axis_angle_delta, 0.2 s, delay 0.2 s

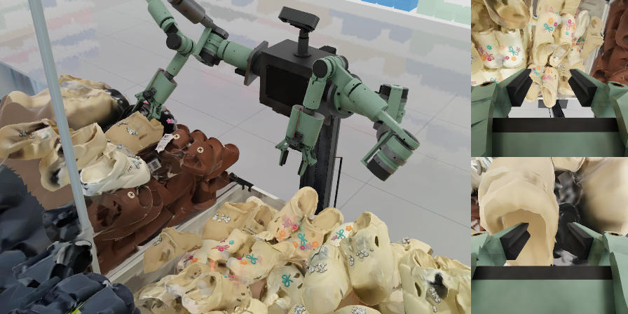R 453 -375 1255, 48 -36 -80, -11 -93 35, 55. L 388 289 1301, 19 -10 -98, 13 -98 13, 55. Camera 1489 1050 2248, -61 -55 -56, -67 74 0

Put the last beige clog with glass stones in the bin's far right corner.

right position: 0.1 -0.1 -0.2; rotation: -0.13 -0.78 0.61 0.3; gripper: 5.6
left position: -0.1 -0.1 -0.2; rotation: 0.59 0.27 0.76 0.3; gripper: 5.6
